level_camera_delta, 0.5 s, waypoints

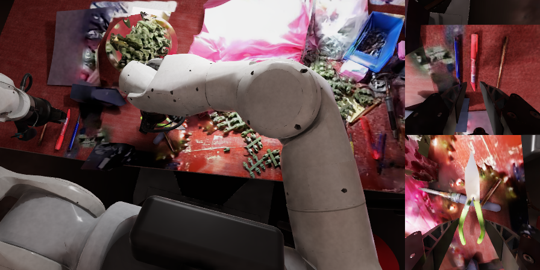R -141 752 246, -6 100 2, -43 -1 -90, 50. L -449 758 249, 2 99 13, -99 0 15, 26. Camera 810, 0 97 25, 100 0 0

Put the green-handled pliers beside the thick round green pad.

R502484503501500500457 L500484500499499500501
